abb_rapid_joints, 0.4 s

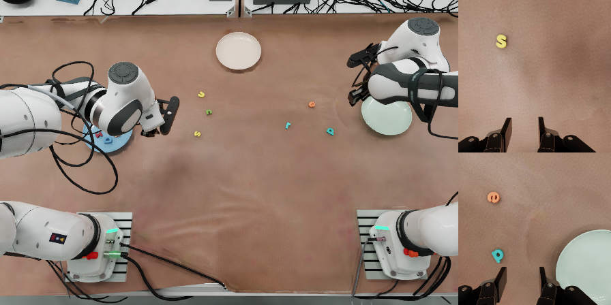R joints 13 -4 2 -144 -1 140 -9, 442 -404 155, 0 1 -100, 41 -91 -1, 44. L joints -13 -6 -18 -153 1 148 74, 364 312 125, 3 1 -100, -96 29 -2, 36. Camera -36 52 1027, 32 1 -95, -1 -100 -1
T_ROB_R: MoveAbsJ [13.3,-4.2,1.6,-143.6,-0.7,140.2,-8.9], vmax, fine, tool0;
T_ROB_R: g_MoveTo 43.9;
T_ROB_L: MoveAbsJ [-12.5,-6.4,-18.3,-152.8,1.4,148.2,73.6], vmax, fine, tool0;
T_ROB_L: g_MoveTo 35.8;

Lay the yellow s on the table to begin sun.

T_ROB_R: g_MoveTo 43.8;
T_ROB_L: MoveAbsJ [-18.6,12.8,-21.5,-135.5,11.8,147.3,63.9], vmax, fine, tool0;
T_ROB_L: g_MoveTo 36.2;
